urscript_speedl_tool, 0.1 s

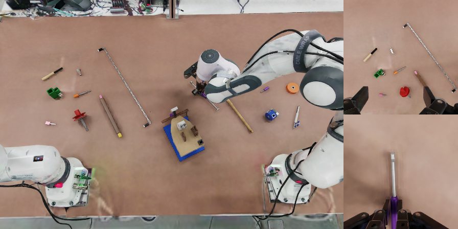R 157 1018 502, 3 100 4, 76 -5 65, 13. L -486 529 603, -2 100 3, 100 3 -9, 84. Camera 1042, -1 94 34, 100 1 0

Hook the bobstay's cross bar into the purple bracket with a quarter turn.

speedl(in_tool([0.020, -0.024, -0.237, 0.74, 0.18, 0.00]), a=5) # right
rq_move(255) # right
speedl(in_tool([0.000, 0.000, 0.000, 0.00, 0.00, 0.00]), a=5) # left
rq_move(0) # left
